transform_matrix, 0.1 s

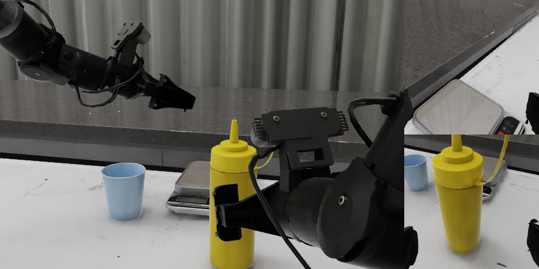R 196 -87 132, 85 42 -31, 45 -89 3, 100. L 434 104 201, 59 -72 -37, -77 -64 1, 100. Camera -270 -129 336, 93 24 -27, 25 -97 0
right matrix: 0.263 0.452 0.852 0.196 0.166 -0.891 0.422 -0.087 0.950 0.031 -0.309 0.132; gripper: 0.100
left matrix: 0.245 -0.768 0.592 0.434 -0.276 -0.640 -0.717 0.104 0.929 0.012 -0.369 0.201; gripper: 0.100

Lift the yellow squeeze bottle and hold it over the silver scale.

right matrix: 0.227 0.467 0.854 0.197 0.136 -0.884 0.447 -0.077 0.964 0.015 -0.265 0.146
left matrix: 0.244 -0.768 0.592 0.434 -0.277 -0.640 -0.717 0.104 0.929 0.011 -0.369 0.201
